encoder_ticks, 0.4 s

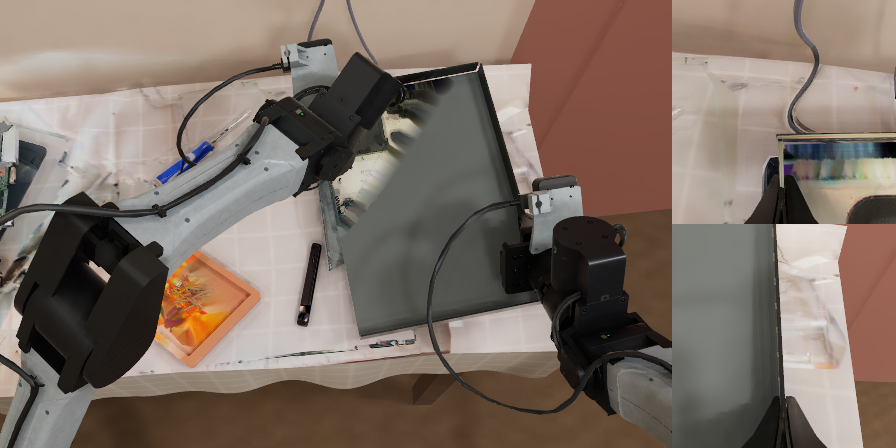R joints 14 72 19 17 7 0, 326 -250 68, 82 8 -57, 14 -99 7, 3. L joints -42 132 107 -35 -30 -45, 470 4 75, 66 8 -75, 18 -98 5, 2. Camera 4 -4 859, 38 -2 -93, -1 -100 2
2209,2866,2267,2245,2125,2050,3,1571,3544,3265,1653,1706,1539,2

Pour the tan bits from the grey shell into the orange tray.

2177,2860,2244,2277,2067,2043,0,1561,3562,3305,1622,1680,1545,0
